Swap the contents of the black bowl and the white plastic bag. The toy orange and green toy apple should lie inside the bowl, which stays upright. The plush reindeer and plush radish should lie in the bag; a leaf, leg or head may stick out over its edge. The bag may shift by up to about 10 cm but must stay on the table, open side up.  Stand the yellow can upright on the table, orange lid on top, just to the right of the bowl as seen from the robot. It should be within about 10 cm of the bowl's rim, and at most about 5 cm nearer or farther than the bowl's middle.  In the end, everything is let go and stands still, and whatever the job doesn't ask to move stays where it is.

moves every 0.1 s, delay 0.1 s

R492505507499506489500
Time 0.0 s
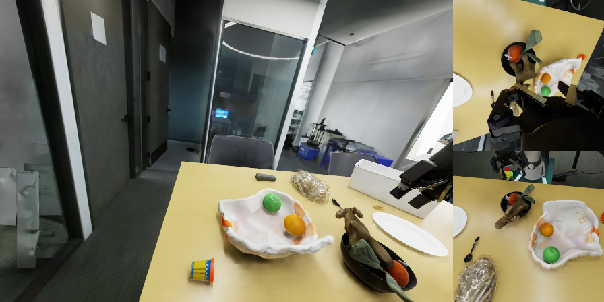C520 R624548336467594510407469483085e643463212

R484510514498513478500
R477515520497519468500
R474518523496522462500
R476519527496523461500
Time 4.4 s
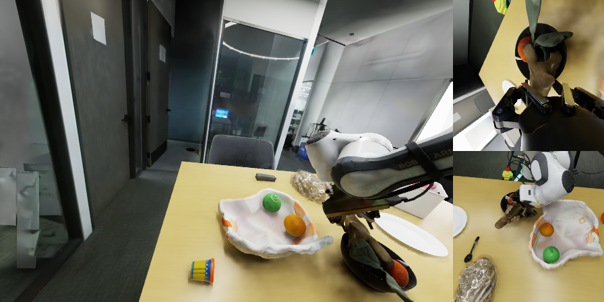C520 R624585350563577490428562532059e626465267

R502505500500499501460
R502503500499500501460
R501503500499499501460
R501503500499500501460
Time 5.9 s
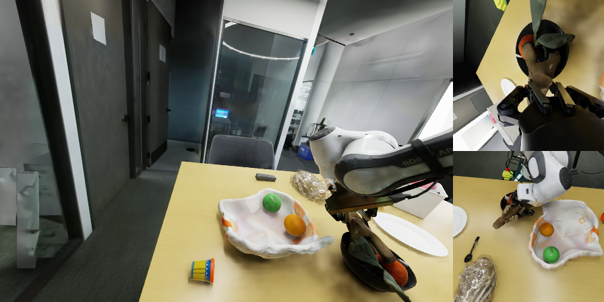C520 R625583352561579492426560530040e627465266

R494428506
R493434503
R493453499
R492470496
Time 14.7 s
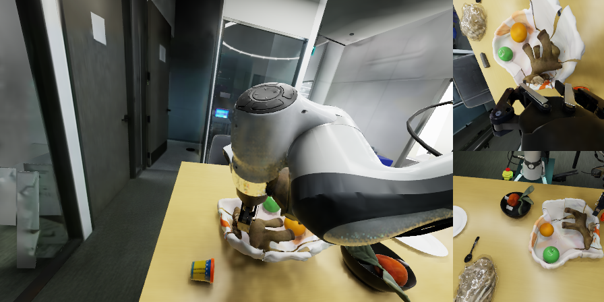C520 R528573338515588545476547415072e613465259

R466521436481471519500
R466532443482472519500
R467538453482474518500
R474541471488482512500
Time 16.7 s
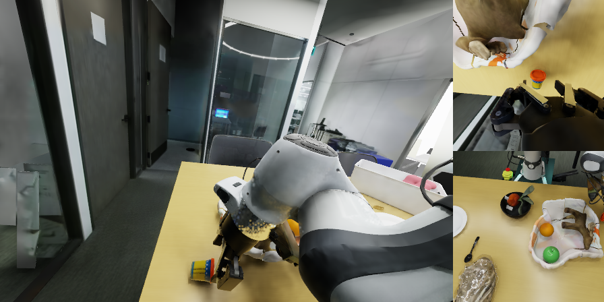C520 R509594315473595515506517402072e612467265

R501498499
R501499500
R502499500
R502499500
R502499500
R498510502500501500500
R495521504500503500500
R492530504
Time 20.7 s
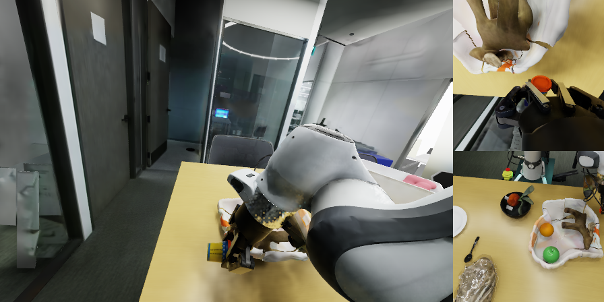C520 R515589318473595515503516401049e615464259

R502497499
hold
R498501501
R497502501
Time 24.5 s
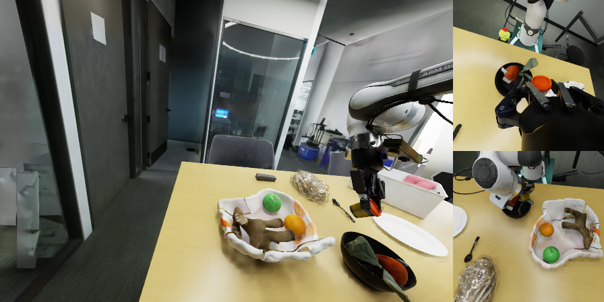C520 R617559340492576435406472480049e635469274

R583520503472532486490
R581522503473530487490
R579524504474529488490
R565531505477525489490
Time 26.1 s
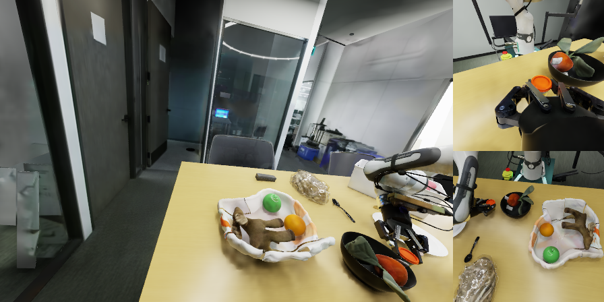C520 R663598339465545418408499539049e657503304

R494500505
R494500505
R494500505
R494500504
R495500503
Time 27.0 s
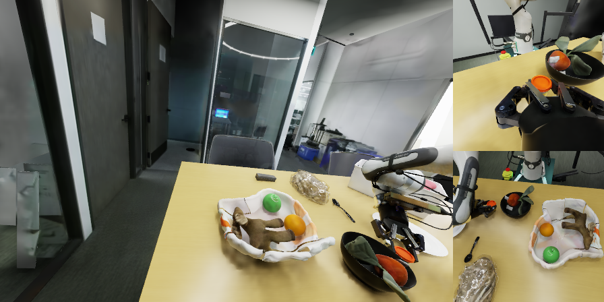C520 R661598340464545418408500540049e656503304

hold
hold
hold
R500499500500500500523
R500499500500500500523
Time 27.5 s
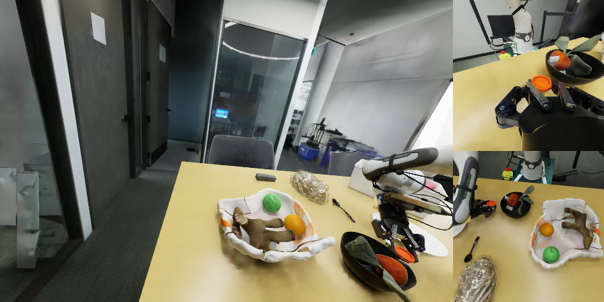C520 R661598340464545418408500540049e656503304

R500499500500500500523
R500499499500500500517
R500500499500500500508
hold
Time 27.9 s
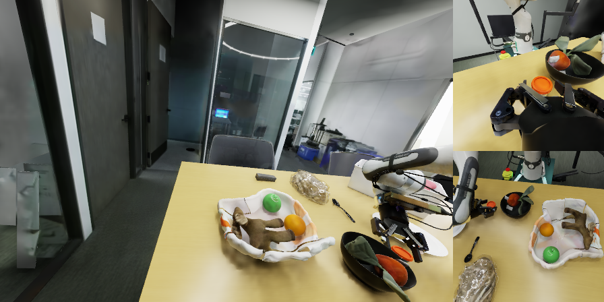C520 R661598341464545418408500540072e656503304

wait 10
R501486502
R502473505
R503459506506492504500
R503449507512484509500
R501448505518475513500
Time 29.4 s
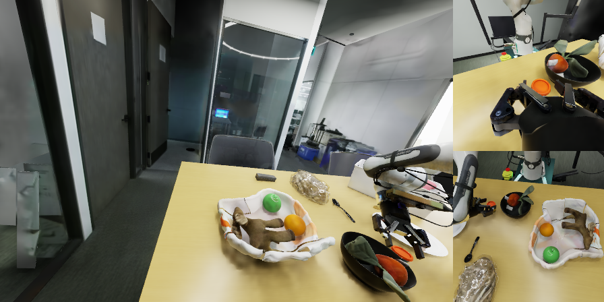C520 R662593342465546418408497538072e656501303

R498451500521469515500
R488457494522466516463
R480464490524464517463
R468468486524463517466
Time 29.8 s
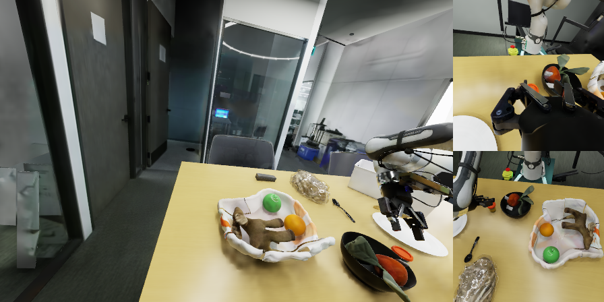C520 R660579345477558422403477511064e651490297

R460470482524463517475
R455472480524463517484
R455475479525464516493
R456477479525464516500
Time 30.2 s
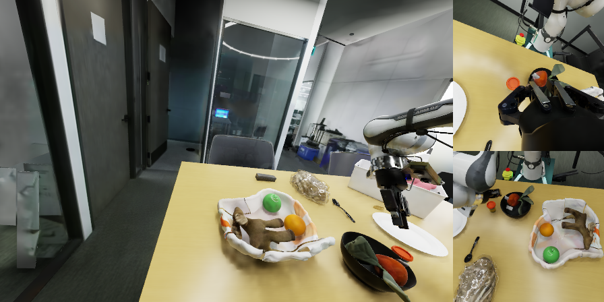C520 R646571344490572431412461473034e644475283

R456479480526464517500
R455482480526464518500
R455485480526464518500
R460493480526465518500
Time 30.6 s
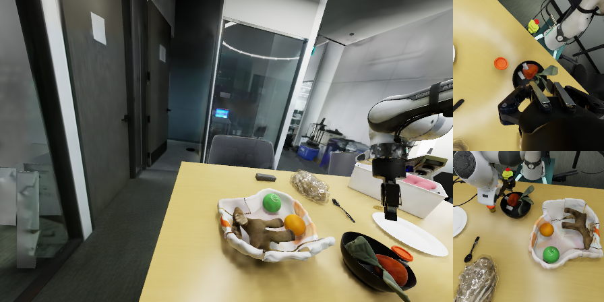C520 R632564341496586448435458436034e636465265

R465499480526465517500
R473512478519475512500
R480522477512484506500
R488526480506492502500
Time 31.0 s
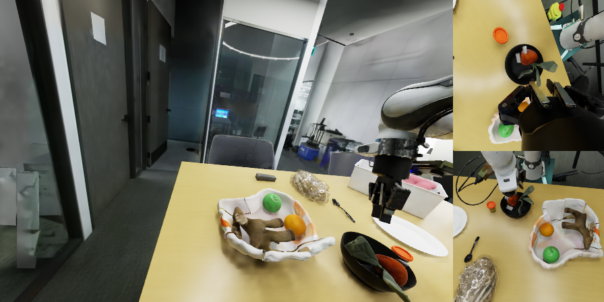C520 R620564337493594466463466414034e631460249

R493526485504495501500
R497518492503496501500
R499509496503496501500
R499502499503496501500
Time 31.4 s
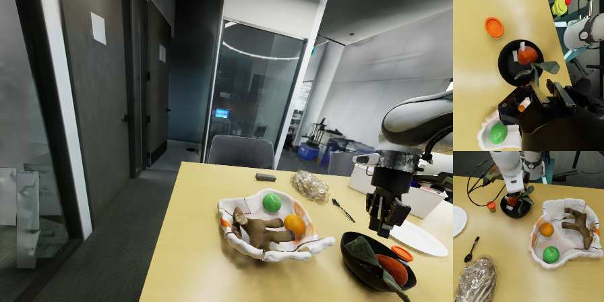C520 R618571333494594468465468412034e630459245

R499499500503496501500
R499498500503497501500
R499498500503497501500
R499498499502497500500
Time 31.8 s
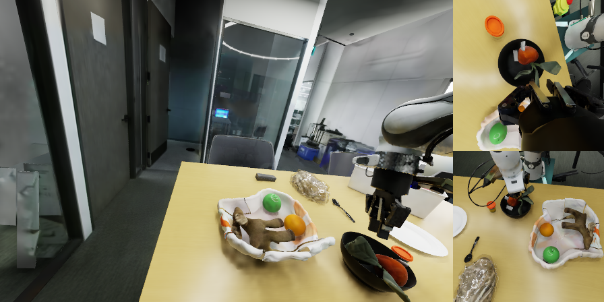C520 R618572333493595469467468411034e630459245

R500499499
R500499499
hold
R502501500
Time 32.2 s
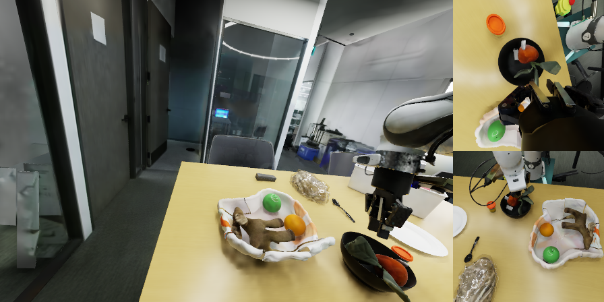C520 R617571333494595470469470410034e630459243

R502501501
R502501501
R502500501
hold
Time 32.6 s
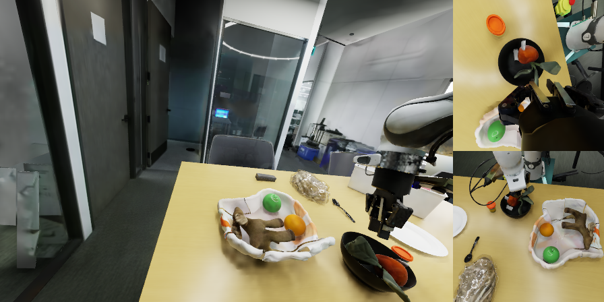C520 R618571333494595470469470410034e629459243

hold
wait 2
R501511497501500502500
R502521493503501503500
R501532489502501503500
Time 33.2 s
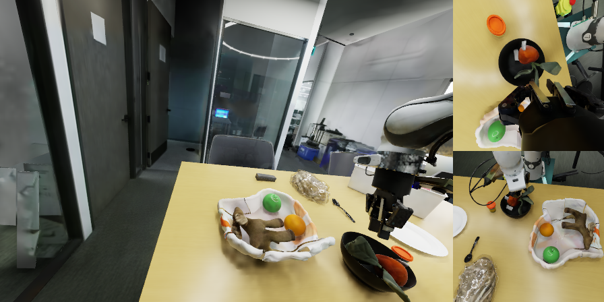C520 R618572333494595471469470410034e629459243

R499537486501501503500
R497535486
R495532489
R494526492
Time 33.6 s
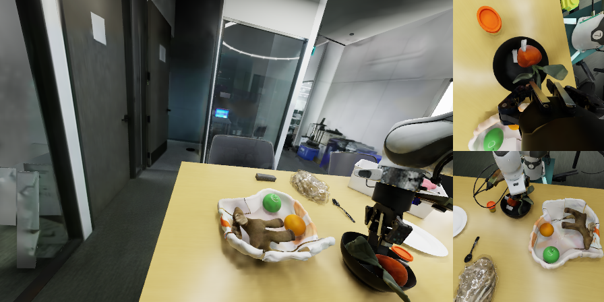C520 R619582329492596472469471409034e630459243

R493522494
R493514496
R493509498
R494504500500500501465
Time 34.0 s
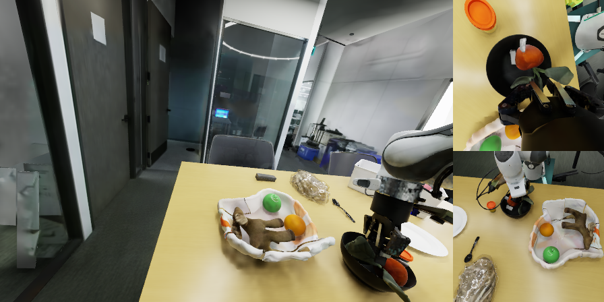C520 R619588327492596472469471409034e630459245

R494502500500500501465
R494502500500500501468
R494502500500500501477
R494502500500501501486
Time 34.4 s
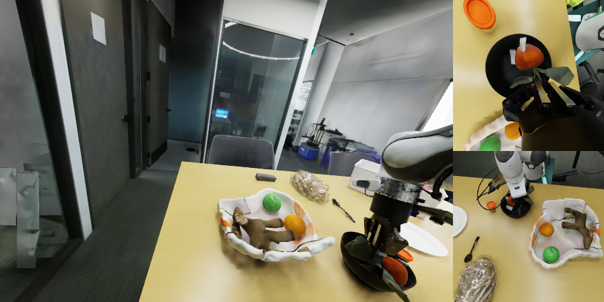C520 R618588327492596472469471409011e630459245

R495502500500501501491
R497502500500501501493
R499502500500501501494
R500502500500501500494
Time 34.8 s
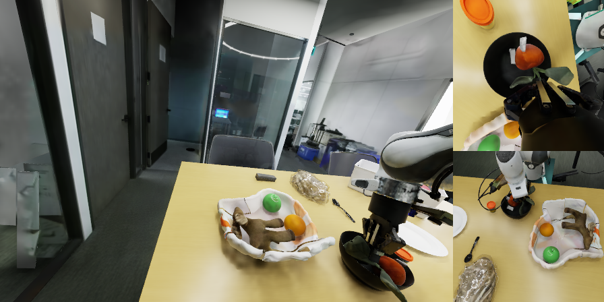C520 R617588327491596472469471409006e630459245

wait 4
R501491500
R501480500
R501467500
R501454500
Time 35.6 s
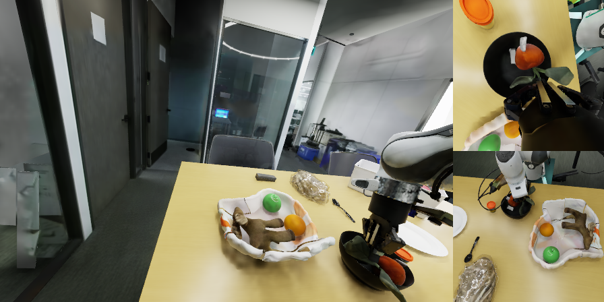C520 R617588327491596473469471409006e630459244

R500437499
R500427498
R500428497
R501434496
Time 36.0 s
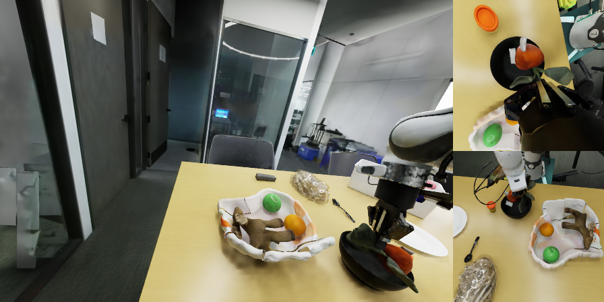C520 R617575328491596473469471409006e629459239

R501454495
R501470495
R501482494
R501488494
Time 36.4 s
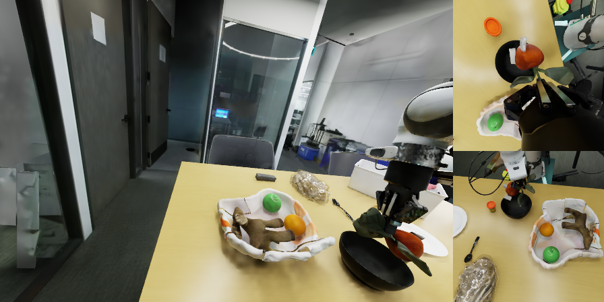C520 R617564329491596474469473409006e629459233

R501488495
R501488495
R501489497
R501491498
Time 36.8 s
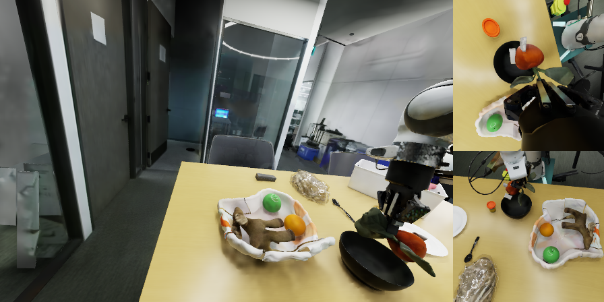C520 R617563328491596473469471409006e629459233

R501494499
R501498499
hold
R502501500
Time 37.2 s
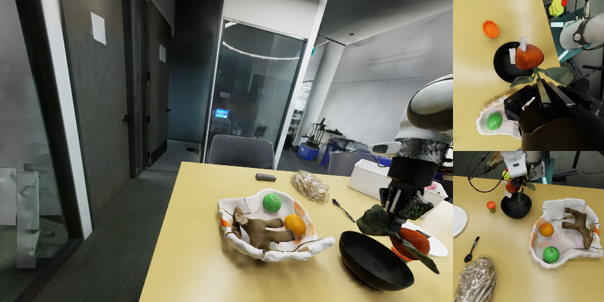C520 R617561327491596473469471410006e629459232

R502502500
R501502500
R501502500
R502502500
R501502500
R501502500
R502502500
R489501505499497501494
R477500511499495502494
R455499520498491505494
R437497529497487507494
R421495537496485509494
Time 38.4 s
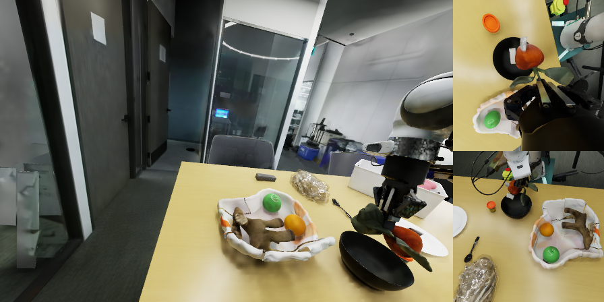C520 R611561329491596472473470408006e629459235

R412495541495483510494
R408495544494483511494
R407495545494482511494
R406496545493483512494
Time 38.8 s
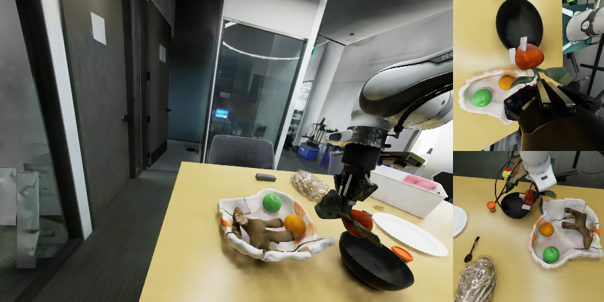C520 R588560338490594469491468406006e628461250

R406495546493483512494
R408497545493483511494
R409499545493483511494
R420511542494484509494
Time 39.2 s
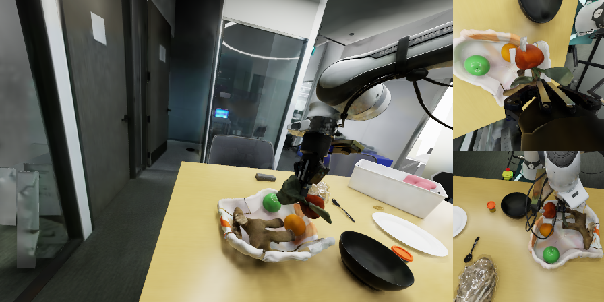C520 R566558347487592463507464407005e625466268

R430522538495485508494
R452537529496489506494
R470546520497493504494
R484544513498495503494
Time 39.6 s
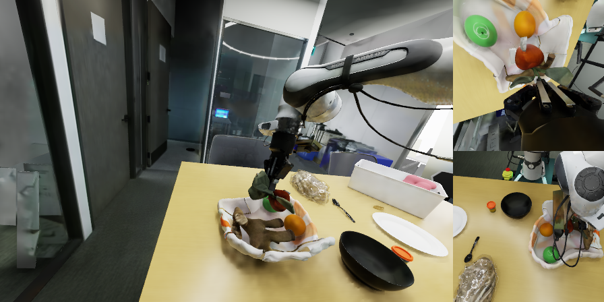C520 R545565356486589457522460411005e618479287

R490538510500497503494
R491529509501497503494
R492523507502497503494
R493520506502497502494
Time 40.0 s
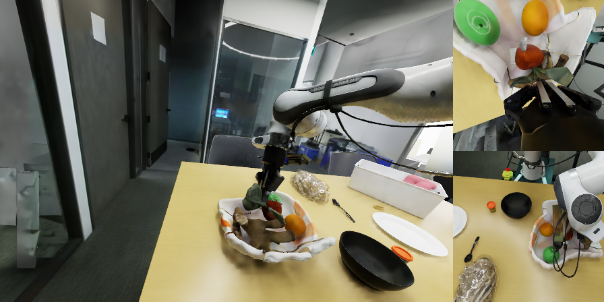C520 R543577358486588454523458412005e616485293

R494520505503497502494
R494515504503498502494
R495511503502498502494
R495506502502497502494
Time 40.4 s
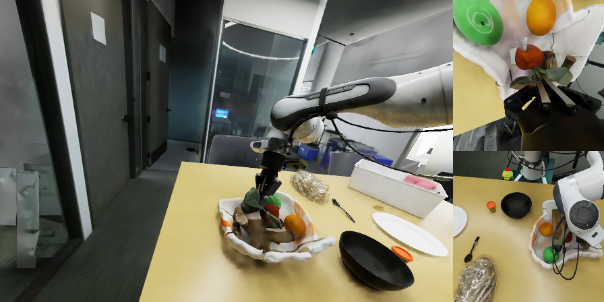C520 R543581359485588454524458412005e616486294

R496504502502497501494
R495504502502497501494
R495504502502498501494
R496503502502498501494
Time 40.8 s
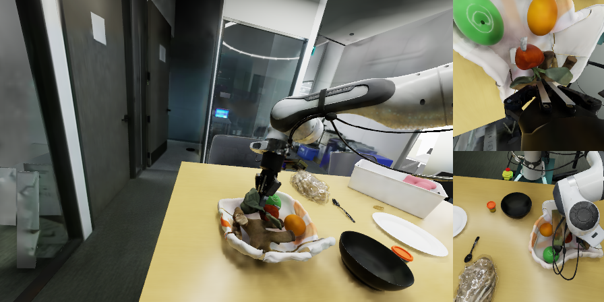C520 R543582359485588455524459412005e616487294

R497503501
R499502500
hold
hold
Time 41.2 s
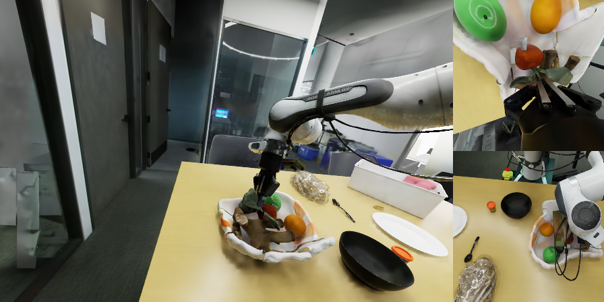C520 R541582359485588456526460412005e615487294

hold
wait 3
R500499500500500500534
R500499500500500500534
R500499500500500500533
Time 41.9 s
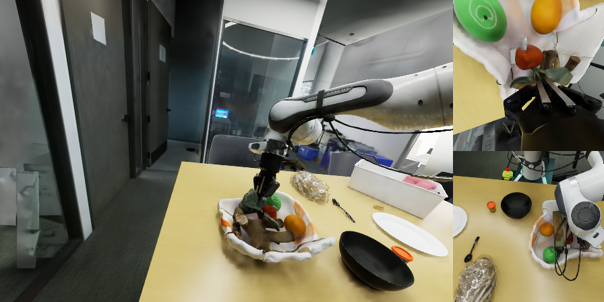C520 R542583359485588456526460412011e615487294

R500499500500500500524
R500499500500500500516
R500499500500500500507
hold
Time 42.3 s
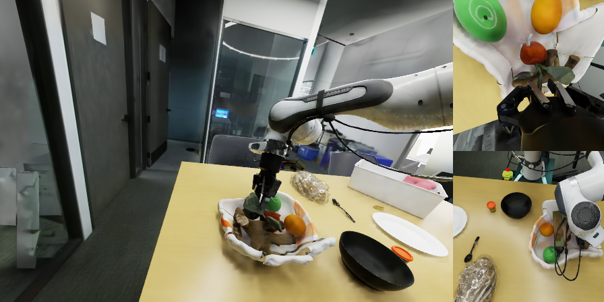C520 R542583359485588456526460412040e615487294

hold
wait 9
R502487506
R504474512
R507455517504503498500
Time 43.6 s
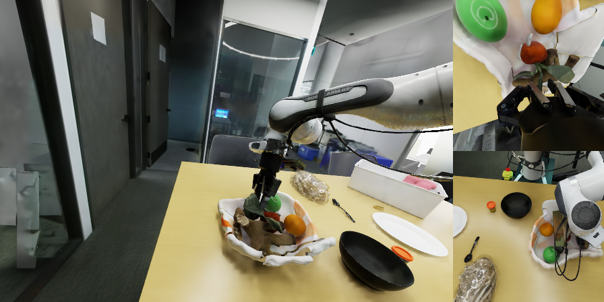C520 R542581360485589456526461412040e615486294

R509442519509507495500
R532452512516512490540
R553467502521516487540
R574497489522518486540
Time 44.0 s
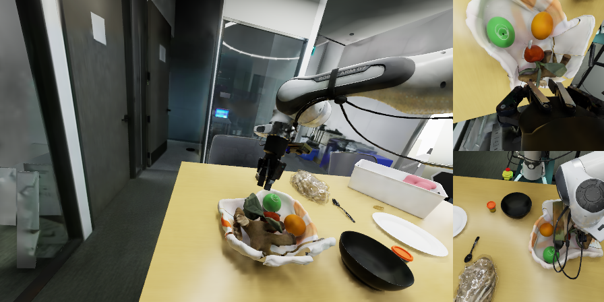C520 R545567367486594467520470407047e617481289

R588521477521518487533
R587541471520517488525
R580551469519516488516
R559553472513512492508
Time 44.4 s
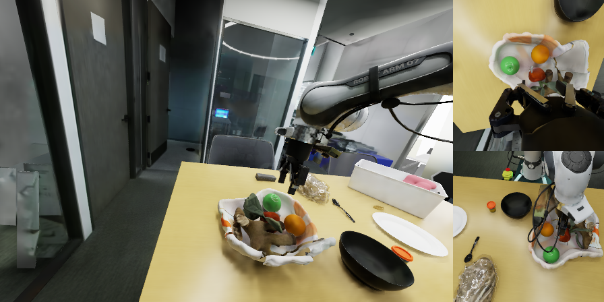C520 R566571367495599491503491400081e622469273

R540551475507508495500
R523540483503505498500
R514532491502504499500
R508519496502503500500
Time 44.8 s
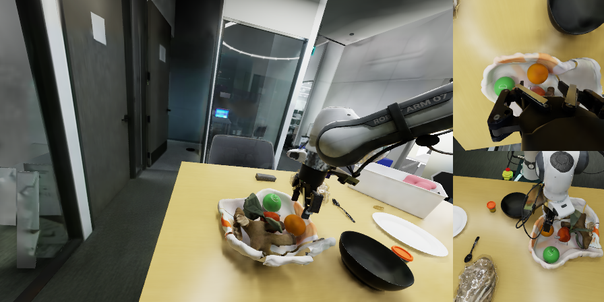C520 R577585361500600499497499400085e624465266

R504511499501503500500
R503506500500503500500
R503504501500503500500
R503504501500503500500
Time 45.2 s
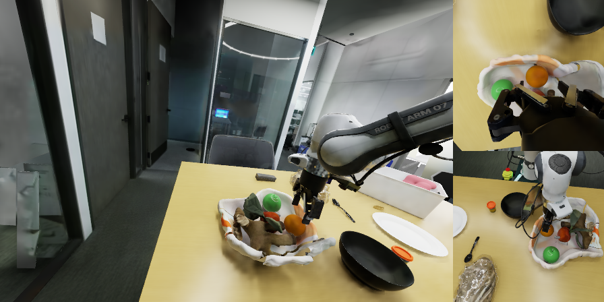C520 R578588360500600500497500400085e624465266

R503504501500503500500
R502504501
R501504501
R500503501
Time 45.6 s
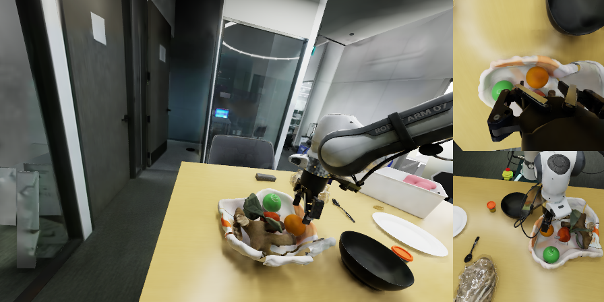C520 R579588360500600500495500400085e624465266

R499502500
hold
hold
hold
